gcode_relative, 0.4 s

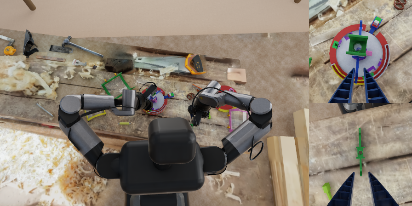R 266 -237 60, -24 9 -97, 36 93 0, 28. L 365 45 119, 34 -33 -88, -70 -72 0, 18. Camera -14 33 1271, 30 -2 -95, -5 -100 1

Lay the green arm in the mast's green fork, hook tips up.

T1 G91 G1 X0.0 Y0.0 Z0.0 A0.0 B0.0 C0.0 S27.3
T2 G91 G1 X-15.1 Y4.8 Z7.3 A0.1 B0.2 C-2.9 S0.0
